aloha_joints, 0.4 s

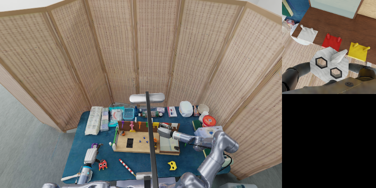R joints 59 -43 3 -110 -99 39 -70, 442 -175 266, 73 -28 -62, 7 94 -33, 66, tips -15 86 133, -23 145 135, -28 81 85, -45 82 78, -63 85 73. L joints -2 -62 1 -107 91 85 6, 293 327 190, 36 -59 -72, 92 8 39, 103, tips 0 66 143, 9 159 146, 16 84 79, 34 90 74, 51 88 66. Camera -105 22 1252, 69 -2 -73, -5 -100 -2
[-0.040, -1.082, 0.021, -1.865, 1.595, 1.489, 0.104, 1.00, 0.000, 0.066, 0.143, 0.009, 0.159, 0.146, 0.016, 0.084, 0.079, 0.034, 0.090, 0.074, 0.051, 0.088, 0.066, 1.033, -0.746, 0.058, -1.927, -1.722, 0.675, -1.227, 0.63, -0.015, 0.086, 0.133, -0.023, 0.145, 0.135, -0.028, 0.081, 0.085, -0.045, 0.082, 0.078, -0.063, 0.085, 0.073]

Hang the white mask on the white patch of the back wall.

[-0.040, -1.082, 0.021, -1.865, 1.595, 1.489, 0.104, 1.00, 0.000, 0.066, 0.143, 0.009, 0.159, 0.146, 0.016, 0.084, 0.079, 0.034, 0.090, 0.074, 0.051, 0.088, 0.066, 0.848, -0.839, -0.003, -1.839, -1.849, 0.807, -1.493, 0.20, -0.016, 0.086, 0.133, -0.023, 0.145, 0.135, -0.028, 0.082, 0.085, -0.045, 0.082, 0.078, -0.063, 0.085, 0.073]
